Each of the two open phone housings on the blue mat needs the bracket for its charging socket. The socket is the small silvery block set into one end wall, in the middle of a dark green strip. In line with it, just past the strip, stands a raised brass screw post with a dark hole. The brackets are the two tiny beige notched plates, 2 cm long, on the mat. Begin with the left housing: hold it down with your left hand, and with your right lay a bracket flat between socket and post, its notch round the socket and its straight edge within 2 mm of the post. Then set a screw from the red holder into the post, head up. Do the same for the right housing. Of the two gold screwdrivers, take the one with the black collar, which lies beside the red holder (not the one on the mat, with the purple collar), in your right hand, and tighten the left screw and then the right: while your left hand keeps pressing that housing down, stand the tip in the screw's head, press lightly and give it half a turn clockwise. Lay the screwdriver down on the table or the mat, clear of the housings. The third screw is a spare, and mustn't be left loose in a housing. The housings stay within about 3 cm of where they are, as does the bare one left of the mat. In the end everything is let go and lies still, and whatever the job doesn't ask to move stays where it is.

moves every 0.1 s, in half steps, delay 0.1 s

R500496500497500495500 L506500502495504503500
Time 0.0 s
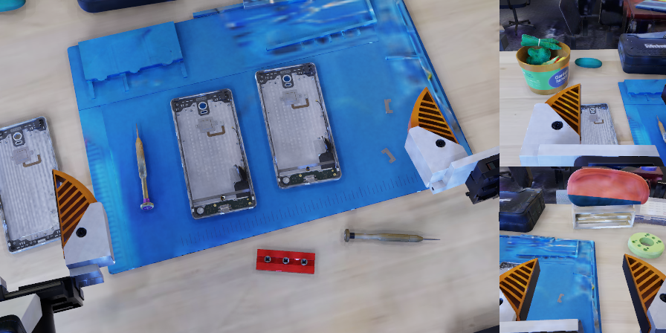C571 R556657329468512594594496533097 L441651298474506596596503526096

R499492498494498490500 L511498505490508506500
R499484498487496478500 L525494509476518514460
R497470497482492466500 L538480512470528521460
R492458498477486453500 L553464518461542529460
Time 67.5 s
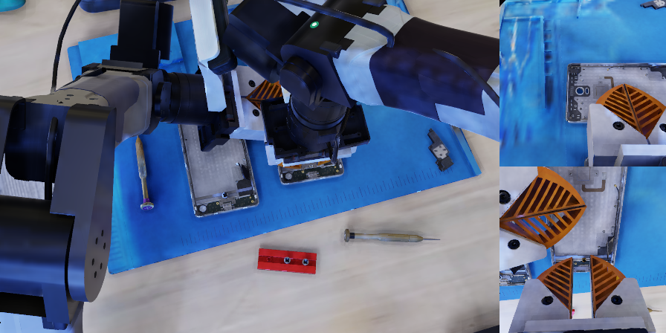C571 R517689319500600501598500520018 L513691338587548515517500401000

R508516494 L495516497497498505500
R508514494 L493516496494498507500
R505508497 L493518496494498507500
L495518497494498507500
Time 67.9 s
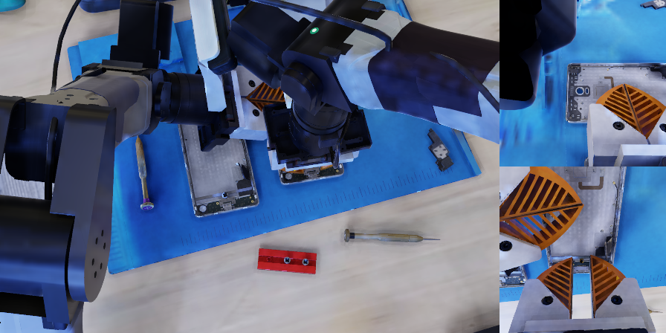C571 R518691318501600500598499519018 L513691338587548515517500401000

L495516497497498505500
L495516497495498505500
L493518496494498507500
L495518497494498507500
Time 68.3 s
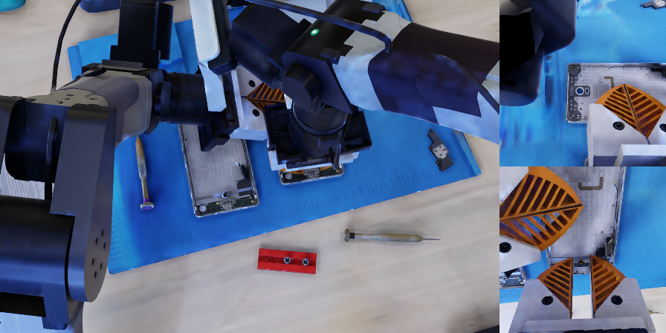C571 R518691318501600500598499519018 L513691338587548515517500401000

R502500501 L495516497494498507500
R503500503 L495516497494498507500
R503500503 L493518496494498507500
R505502503 L493518496494498507500
R503504503 L495516497494498507500
R503506505 L495516497494498507500
R500504506 L495516497497498505500
R502504509 L495516497497498505500
R502502509 L493518496494498507500
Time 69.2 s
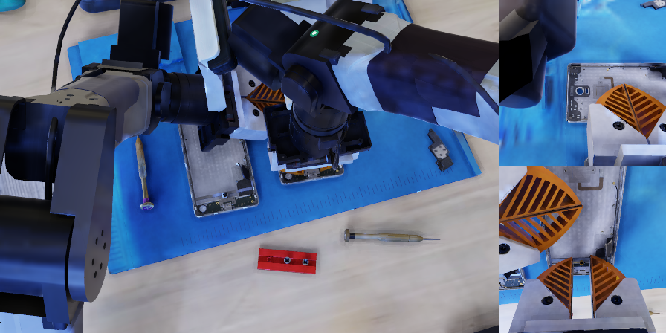C571 R518691318501600500598499519018 L513691338587548515517500401000

R501500511 L493518496494498507500
R500500508 L495518497494498507500
R500498508 L495518497494498507500
R498498508 L495516497494498507500
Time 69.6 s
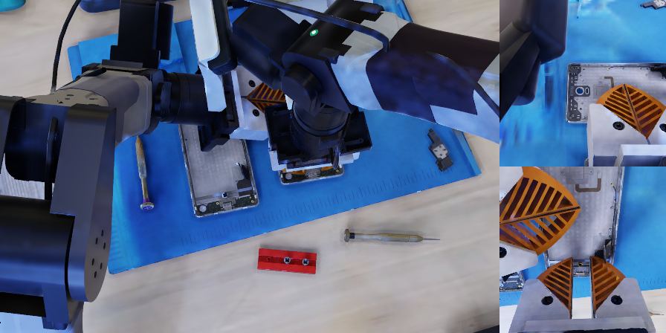C571 R519692318502600499598498518018 L513691338587548515517500401000

R498498508 L493516496494498507500
R498498508 L493518496494498507500
R498496508 L493518496494498507500
R498496508 L495516497497498505500
R497496505 L495516497497498505500
R497496503 L495518497494498507500
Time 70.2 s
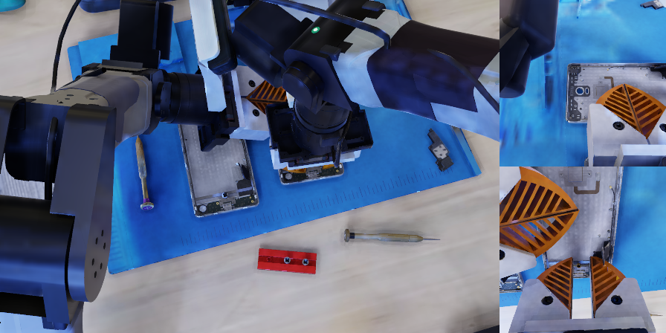C571 R519692318502600499598499519018 L513691338587548515517500401000

R497496503 L495518497494498507500
R497496503 L495518497494498507500
R497496503 L493518496494498507500
R497498503 L493518496494498507500
R497498503 L493518496494498507500
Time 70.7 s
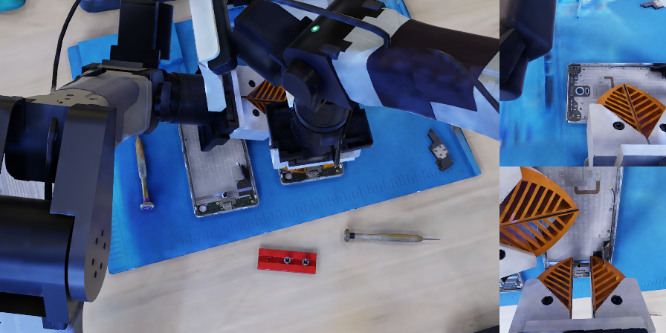C571 R519692318502600499598499519018 L513691338587548515517500401000

R497498503 L495518497494498507500
R497498503 L495516497494498507500
L495516497494498507500
L493518496494498507500
L493518496494498507500
R499488502 L495516497497498505500
R499474502 L495518497497498505500
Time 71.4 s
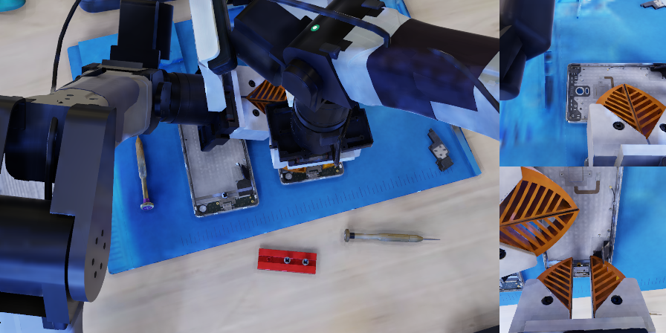C571 R519691318502600499598499519018 L513691338587548515517500401000

R499456502 L495518497494498507500
R504442499 L493518496494498507500
R517452492497502497500 L493518496494498507500
R527462484 L493518496494498507500
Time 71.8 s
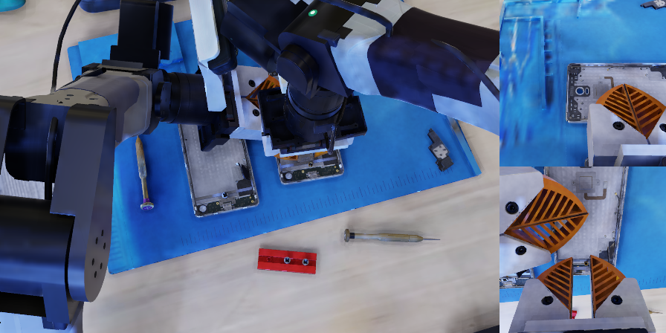C571 R516686321499600501598500519018 L513691338587548515517500401000

R531474485497502497500 L495518495494498507500
R531482485 L495516497494498507500
R524486486 L493518496494498507500
R523492483 L493518496494498507500
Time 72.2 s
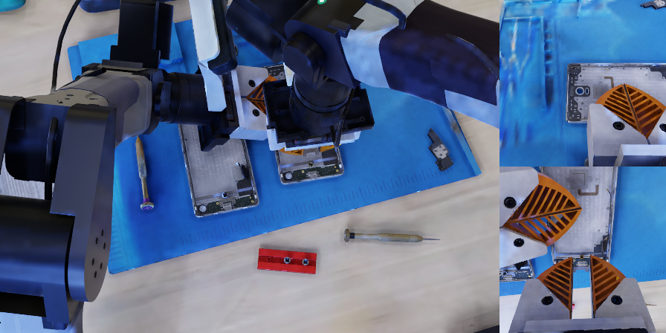C571 R518683321499600501598501518018 L513691338587548515517500401000

R520502478495500497500 L493516496494498507500
R519508476495500497500 L495516495494498507500
R519512476495500495500 L495516497494498507500
R515514475495500497500 L495516497495498505500
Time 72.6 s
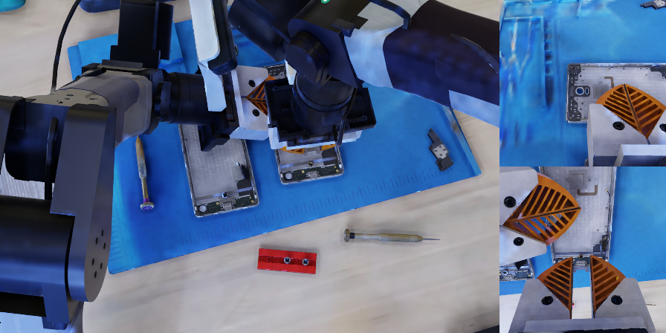C571 R518684321500600501598500518018 L513691338587548515517500401000

R514510479 L493518496494498507500
R514508479 L493518496494498507500
R513506481 L495518495494498507500
R514506479 L495518497494498507500
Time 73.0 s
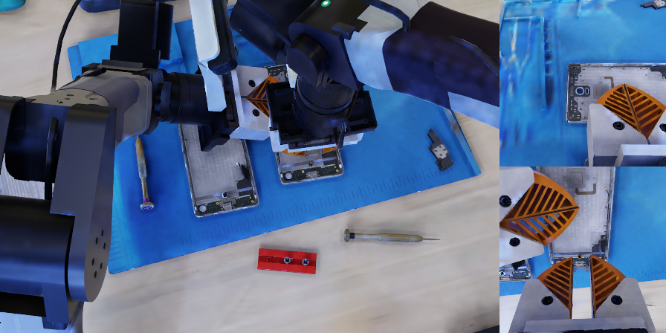C571 R518685321500600501598500518018 L513691338587548515517500401000

R511502482 L493516496494498507500
R505498489 L493518494494498507500
R502494494 L493518496494498507500
R502494494 L495516497494498507500
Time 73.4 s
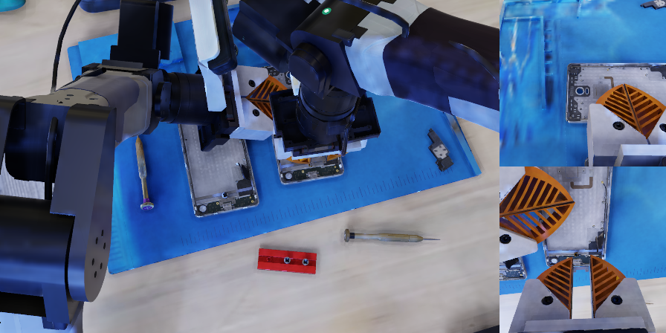C571 R520686319501600500598499518018 L513691338587548515517500401000

R502498494 L493516496494498507500
R502500494 L495516497494498507500
R501502496 L493516496495498505500
R503502497 L495516497497498505500
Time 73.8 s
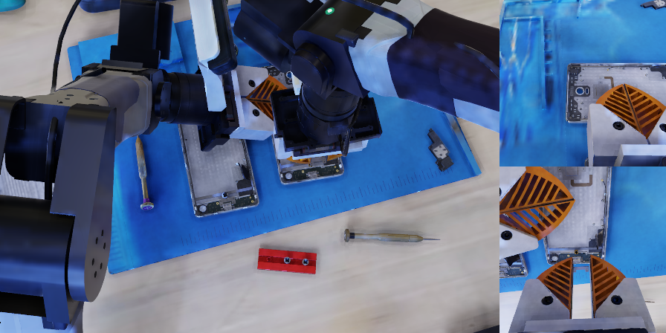C571 R520685319500600499598500518018 L513691338587548515517500401000

L495516497494498507500
L495518495494498507500
L493518496494498507500
L493518496494498507500
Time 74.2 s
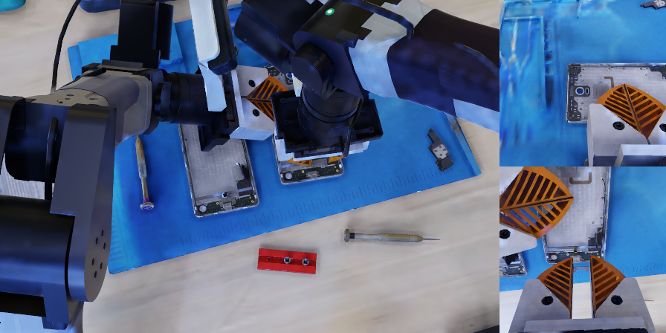C571 R520685318501600499598499518018 L513691338587548515517500401000

L493518496494498507500
R498504501 L495518495494498507500
R496508501 L495516495494498507500
R494514500 L493518496494498507500
R492520500 L493518496494498507500
R489526501 L493518496494498507500
R489524503 L495518495494498507500
R490526506 L495516495494498507500
R491530504 L493518496494498507500
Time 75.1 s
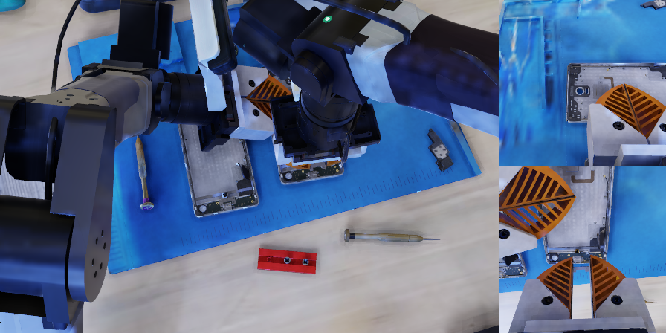C571 R519686318500600499598500518018 L513691338587548515517500401000

R493534504 L493518496494498507500
R493530502 L493516496494498507500
R495524505 L495516495494498507500
R493520504 L495516497494498507500
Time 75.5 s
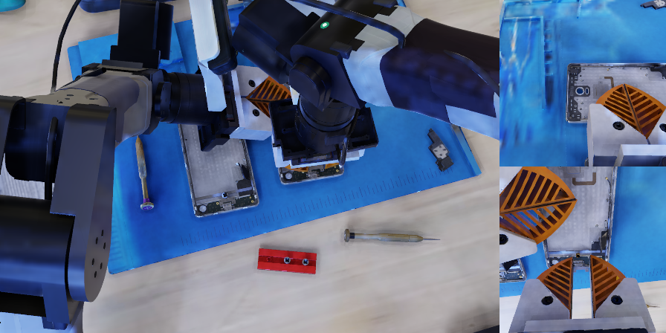C571 R519688318500600499598500518018 L513691338587548515517500401000

R495518503 L495516497494498507500
R495518503 L493518496494498507500
R497518503 L493516496494498507500
R498516501 L493516496494498507500
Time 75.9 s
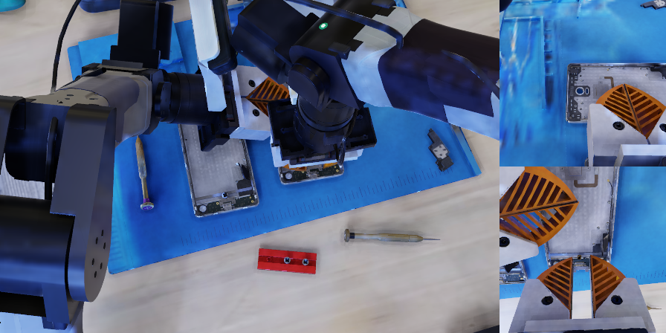C571 R519690318500600499598500518018 L513691338587548515517500401000

R498508501 L495516497497498505500
L495516497497498505500
L495516497494498507500
L493518494494498507500
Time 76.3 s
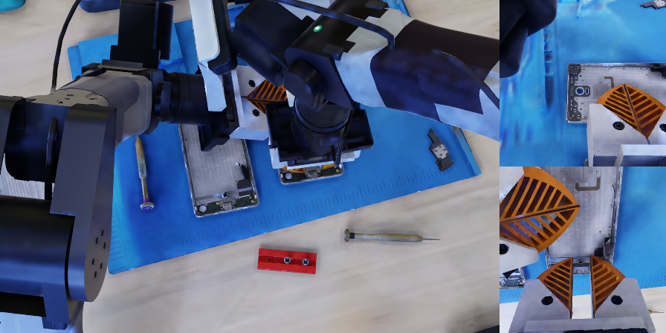C571 R518691318500600499598500518018 L513691338587548515517500401000

L493518494494498507500
R500502500 L493518496494498507500
R500504500 L495518495494498507500
R499506502 L495518495494498507500
R501506502 L493518496494498507500
R503504505 L493518496494498507500
R502502507 L493518496494498507500
R502502507 L495516495494498507500
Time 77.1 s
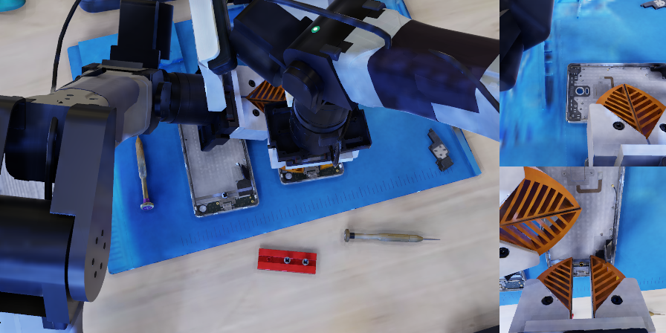C571 R518691318501600499598500518018 L513691338587548515517500401000

R502502507 L495516495494498507500
R502500507 L493516496494498507500
R502498507 L493518496494498507500
R500498506 L493518496494498507500
R500498506 L495516497494498507500
R500498506 L495516497494498507500
R500498506 L495516497494498507500
R500498506 L493516496497498505500
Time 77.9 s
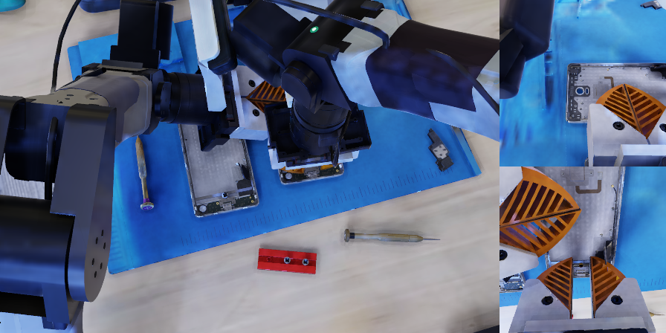C571 R518692318501600498598499518018 L513691338587548515517500401000

R500498506 L493516496497498505500
R499498504 L493516496494498507500
R499498504 L495518495494498507500
R499498504 L495518495494498507500
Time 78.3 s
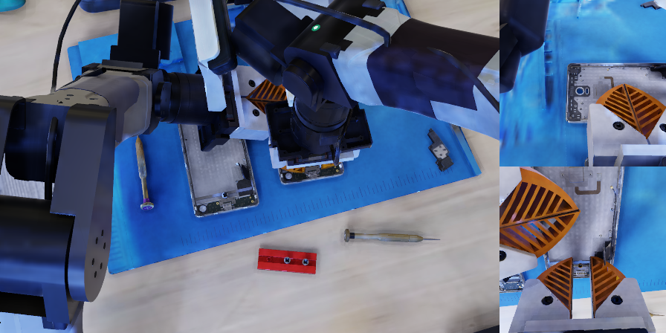C571 R519692318501600498598500518018 L513691338587548515517500401000

R499498504 L495518497494498507500
R499498504 L493518496494498507500
R499498504 L493518496494498507500
R499498504 L493518496494498507500
R499498504 L495518497494498507500
R499498504 L495516495494498507500
R499498504 L495516497494498507500
R499498504 L493518496494498507500
R499498504 L493518496494498507500
L493518496494498507500
L495518497494498507500
L495516497494498507500
R499498502502500499514 L495516497494498507500
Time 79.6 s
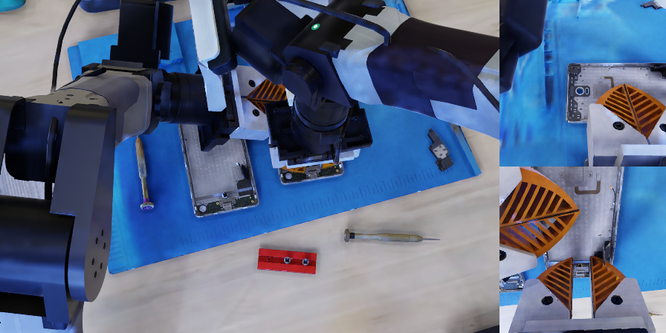C571 R519692318501600498598499518018 L513691338587548515517500401000

R499498502502500499513 L493516496494498507500
R500494500500500500508 L493516496494498507500
R502490494 L495516497497498505500
R502486492 L495516497497498505500
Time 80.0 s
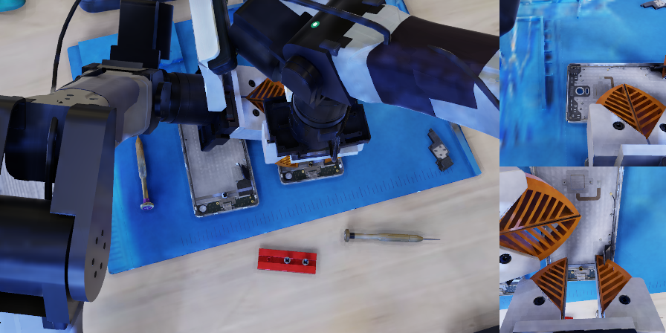C571 R518691320500600501598499518030 L513691338587548515517500401000

R503484490 L495516497494498507500
R504486486 L493518496494498507500
R506490485 L493518496494498507500
R507492483 L493518496494498507500
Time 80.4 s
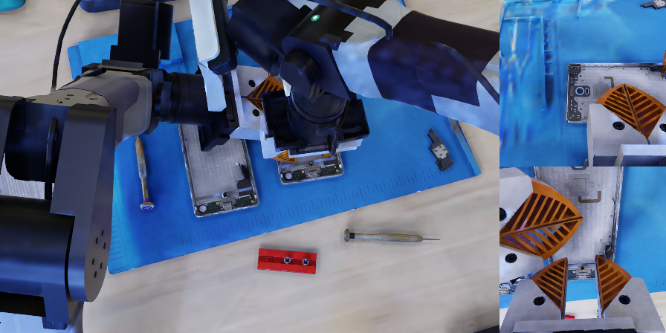C571 R517690321500600501598500518030 L513691338587548515517500401000

R506494485 L495516497494498507500
R504494485 L495516497494498507500
R504494486 L495516497494498507500
R504494486 L493516496494498507500
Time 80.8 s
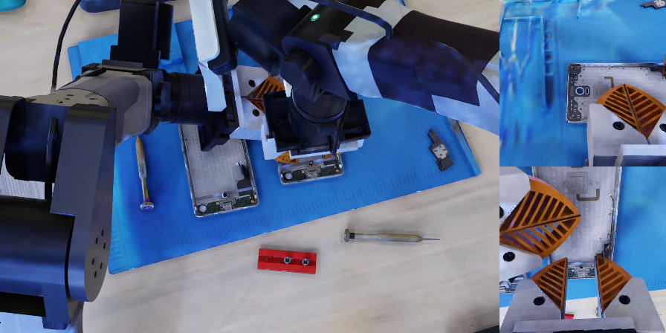C571 R518690320501600500598499518030 L513691338587548515517500401000

R501494490 L493516496494498507500
R498494491 L495516497497498505500
R497494495 L495516497497498505500
R497494497 L495516497494498507500
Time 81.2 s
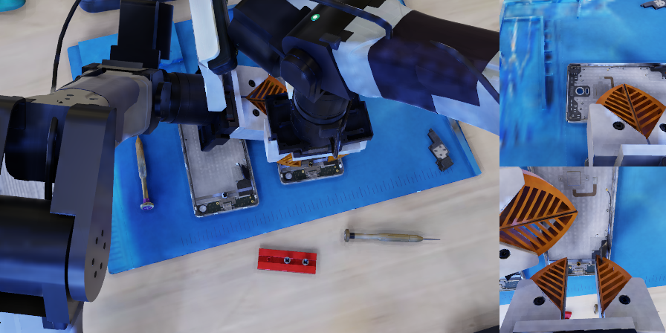C571 R519689320502600499598498518030 L513691338587548515517500401000

R498496499 L493518496494498507500
L493518496494498507500
L493516496494498507500
L495516497494498507500
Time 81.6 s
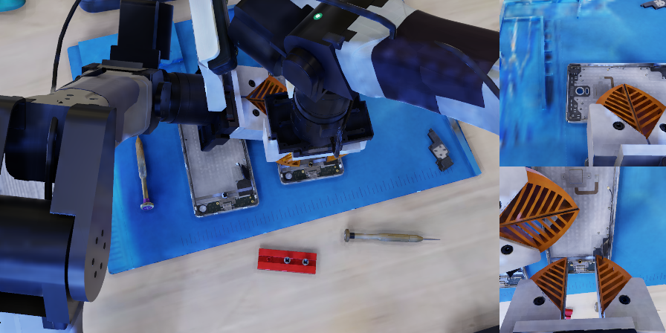C571 R518689319501600499598499518030 L513691338587548515517500401000

L495518497494498507500
R500492500 L495516497494498507500
R500484500 L493516496494498507500
R501470482500502500500 L493516496494498507500
R497458466502504501500 L495516497497498505500
R495462433502508501500 L495516497497498505500
R495476401500512500500 L495516497494498507500
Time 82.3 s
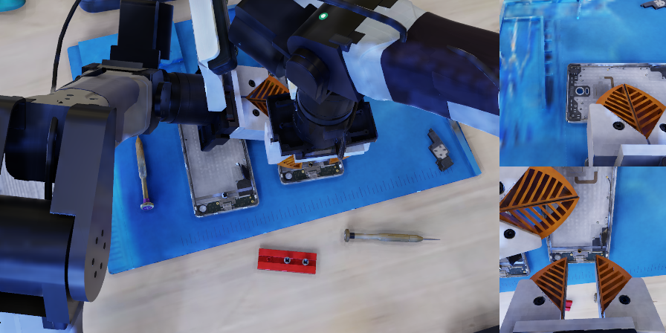C571 R517683316499600500598501518030 L513691338587548515517500401000

R504498381497518495500 L493518496494498507500
R512510375496522493500 L493518496494498507500
R509514401496524493495 L493516496494498507500
R507514425499524496495 L495516495494498507500
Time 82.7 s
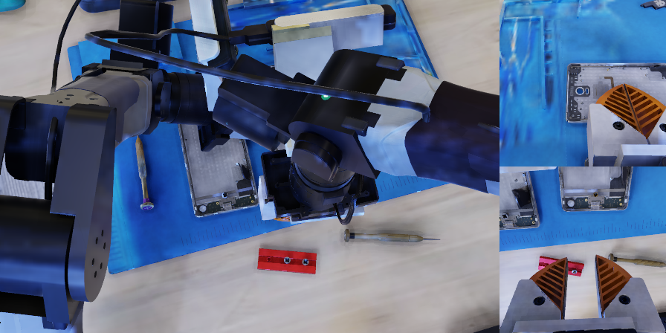C571 R517681296499600500599501517029 L513691338587548515517500401000

R505516458499520496492 L495516497494498507500
R506522477501516496492 L495516497494498507500
R503522490501512498494 L493518496494498507500
R502524494501510498500 L493516496494498507500
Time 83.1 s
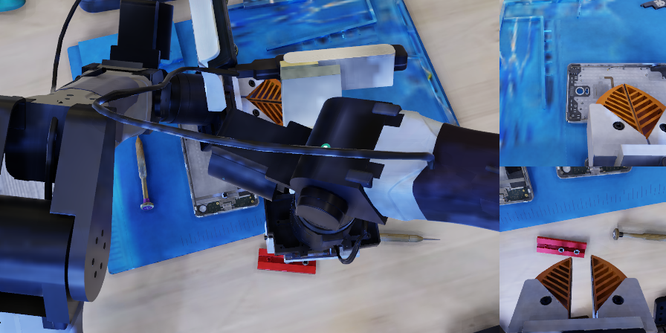C571 R517683291500600499599500510018 L513691338587548515517500401000

R501518496501506498500 L493516496497498505500
R499516496 L495516497497498505500
R501514496 L495516497494498507500
R503514497 L495518495494498507500
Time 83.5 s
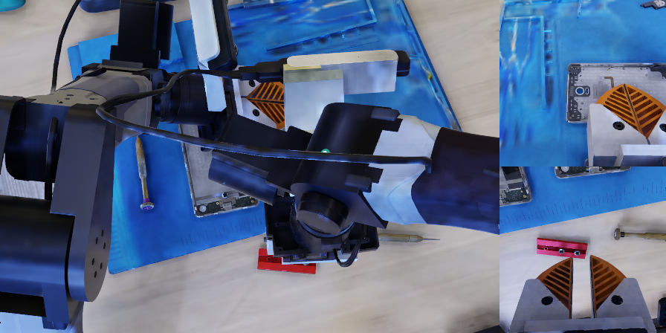C571 R517683291500600499600500509018 L513691338587548515517500401000

R505514497 L493518494494498507500
R505514497 L493518496494498507500
R505514497 L493518496494498507500
R502510499 L493518494494498507500
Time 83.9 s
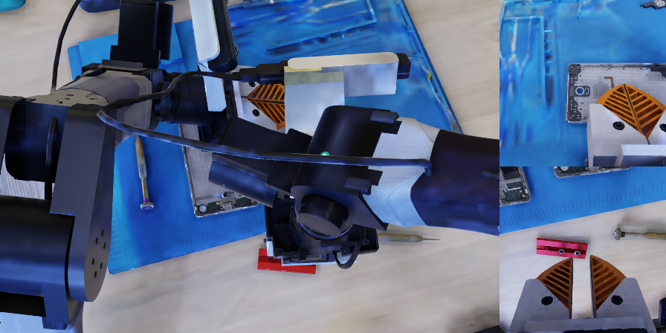C571 R517684290500600499600500508018 L513691338587548515517500401000

R502508501 L495518497494498507500
R501506502 L495518497494498507500
R501506502 L493518496494498507500
R502502501 L493518496494498507500
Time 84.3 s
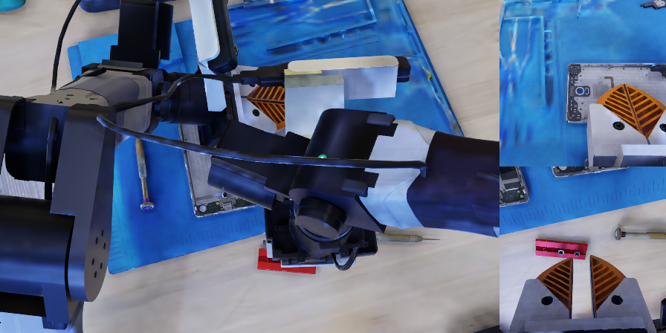C571 R517685290501600499600500508018 L513691338587548515517500401000

R501500502 L493518496494498507500
L495518495494498507500
L495516495494498507500
R500504500502502501500 L493518496494498507500
R498506499 L493518496494498507500
R497516497502504501500 L493518496494498507500
R495520497500506500500 L495518495494498507500
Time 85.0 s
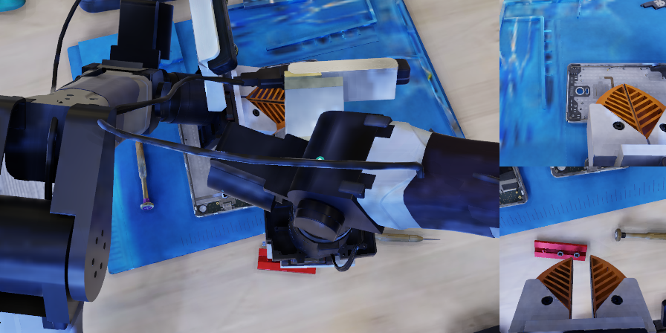C571 R517685290501600499600499507018 L513691338587548515517500401000

R495524497500506500500 L495516497494498507500
R494522498 L493518496494498507500
R494520498 L493518496494498507500
R494518500 L493518496494498507500
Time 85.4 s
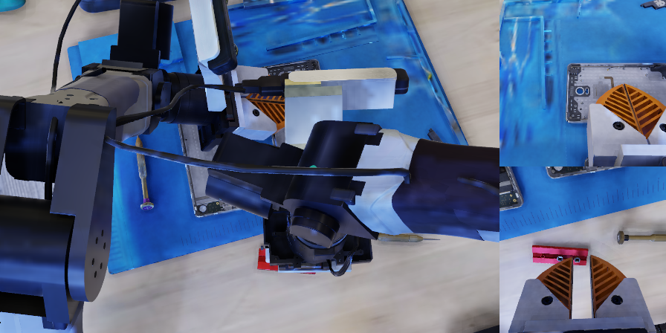C571 R517689289501600499600499505018 L513691338587548515517500401000

R494514500 L495516497494498507500
R496512501 L495516497494498507500
R496508499 L495516497494498507500
R498508499 L493516496494498507500
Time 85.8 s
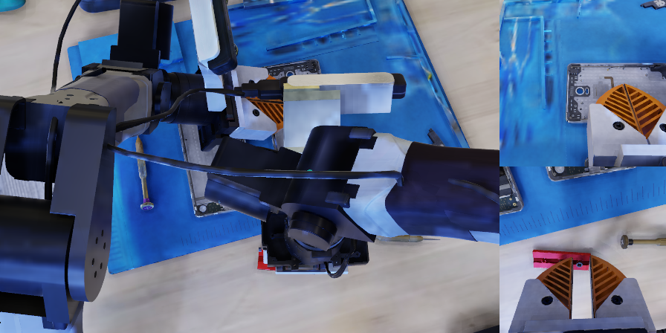C571 R516691289501600499600499504018 L513691338587548515517500401000

R498506499 L493516496494498507500
R500504500 L495516497497498505500
L495516497497498505500
L495516497494498507500
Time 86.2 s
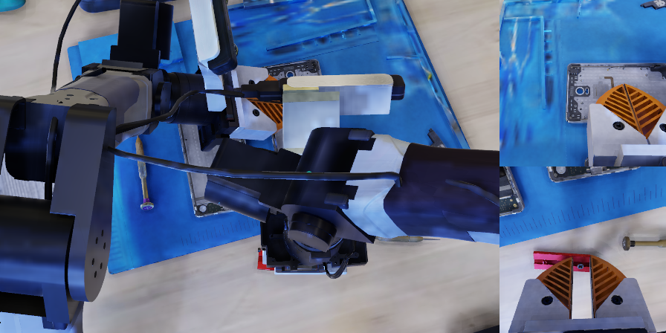C571 R516692289501600499600499504018 L513691338587548515517500401000

R501502498501502498495 L493518496494498507500
R500502500500500500495 L493518496494498507500
R500500500500500500495 L493516496494498507500
R500500500500500500495 L495516495494498507500
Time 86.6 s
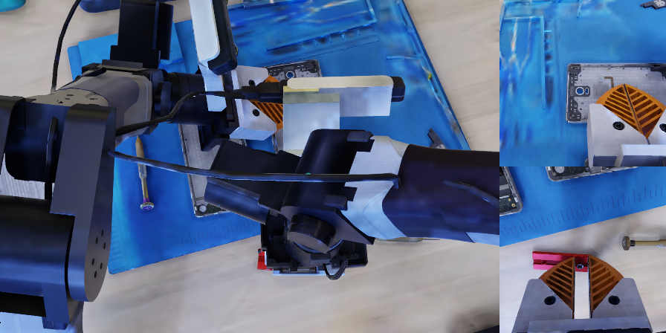C571 R516692289501600499600499504012 L513691338587548515517500401000

R500500500500500500495 L495516497494498507500
R500500500500500500495 L495516497494498507500
R500500500500500500495 L493516496494498507500
R500500500500500500495 L493516496494498507500
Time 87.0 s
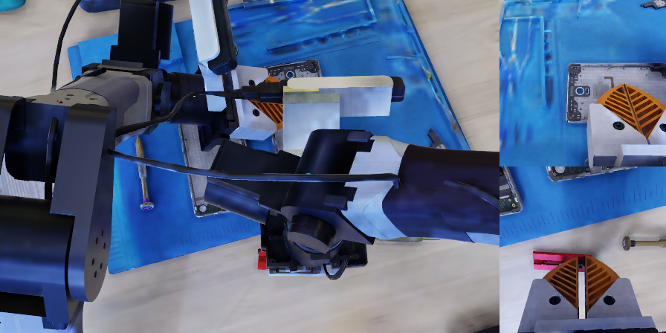C571 R516692289501600499600499504006 L513691338587548515517500401000

R500500500500500500495 L495516497497498505500
R500500500500500500495 L495516497497498505500
R500500500500500500508 L495516497494498507500
L493518496494498507500
L493518496494498507500
L493516496494498507500
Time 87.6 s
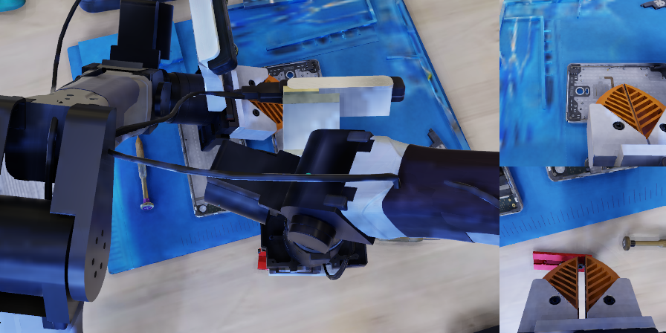C571 R516692289501600499600499504006 L513691338587548515517500401000

L495518495494498507500
L495516497494498507500
L495516497494498507500
L493518496494498507500
R500488500 L493516496494498507500
R500476500 L493516496494498507500
R501452519500498500500 L495516497496498507500
R501430535500496500500 L495516497497498505500
R500420572501490502500 L495516497497498505500
R506424597501484502500 L493518496494498507500
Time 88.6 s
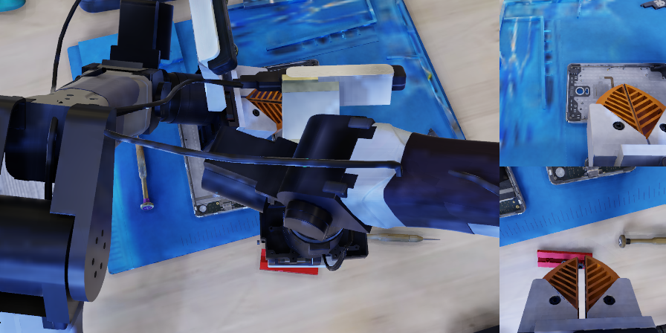C571 R515686294501600499600499503006 L513691338587548515517500401000

R513446607500476500500 L493518494494498507500
R517472608499472496500 L493518494494498507500
R517492585497472495500 L495518495494498507500
R511498567497474495500 L493518494494498507500
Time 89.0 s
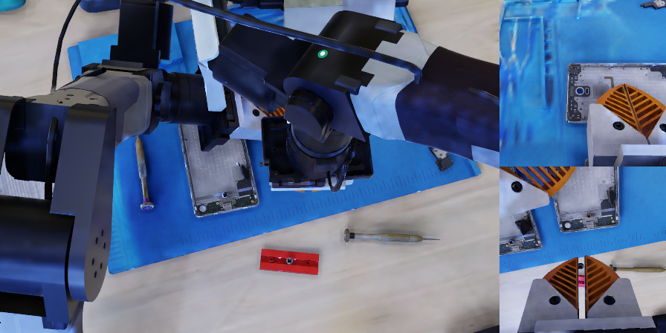C571 R517680312500600500600500508006 L513691338587548515517500401000

R506496539498478499500 L493518496494498507500
R502498523500484500500 L493518496494498507500
R501500513499488502500 L493518494494498507500
R501502511499492502500 L495518495494498507500
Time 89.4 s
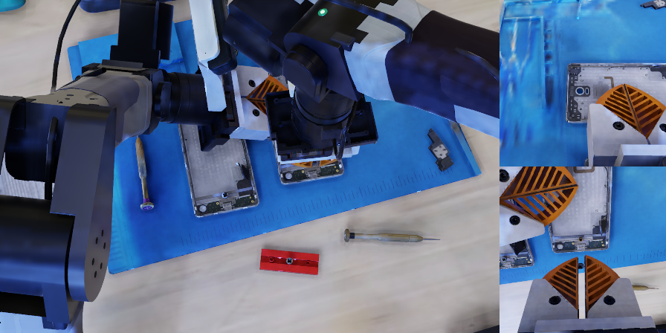C571 R518681316502600499599499516006 L513691338587548515517500401000

R499502510 L495516495494498507500
R499502510 L493518496494498507500
R498502508 L493518496494498507500
R497500505 L493518496494498507500
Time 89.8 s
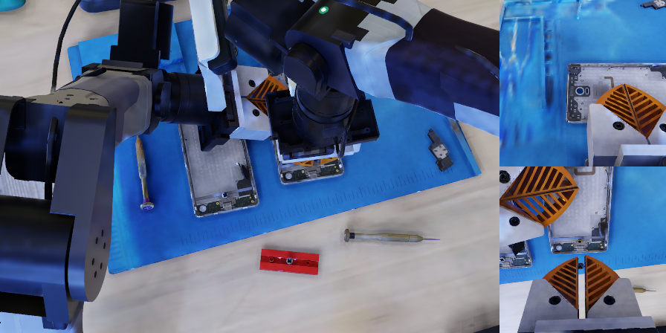C571 R519682317502600499599499517006 L513691338587548515517500401000

R497500505 L493518494494498507500
R497500505 L495518497494498507500
R498500506 L495518495494498507500
R497498503 L493518496494498507500
